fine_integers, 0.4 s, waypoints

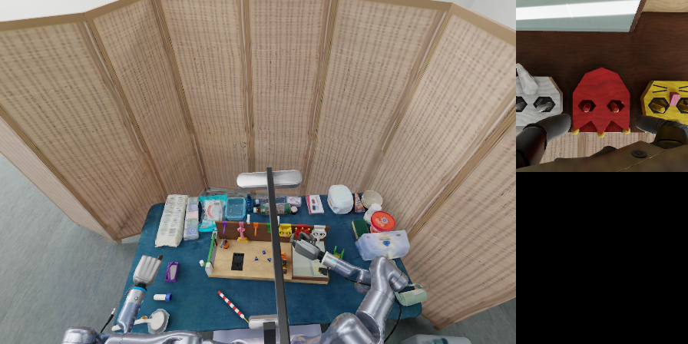R 470 -193 192, 88 -9 -47, 10 99 -1, 66, tips -15 87 132, -23 145 135, -28 81 85, -45 82 78, -63 85 73. L 336 465 215, 35 11 -93, 90 -30 31, 71, tips -1 80 135, 12 144 149, 16 84 79, 34 90 74, 51 88 66. Camera -105 22 1252, 69 -2 -73, -5 -100 -2
46959,-19322,19194,1012,20585,-682,6582,-1543,8664,13222,-2275,14485,13474,-2816,8150,8531,-4500,8227,7755,-6308,8511,7251,33629,46518,21500,23777,17788,5390,7105,-133,7955,13523,1198,14368,14912,1619,8410,7917,3411,8951,7358,5144,8772,6638

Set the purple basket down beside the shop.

44297,-20319,19843,654,20099,-1741,7297,-1530,8723,13174,-2280,14430,13479,-2814,8150,8527,-4500,8227,7754,-6308,8511,7251,36151,46683,16800,23194,18900,2333,9863,-43,7349,13949,1074,15076,14835,1619,8410,7917,3411,8951,7358,5144,8772,6637
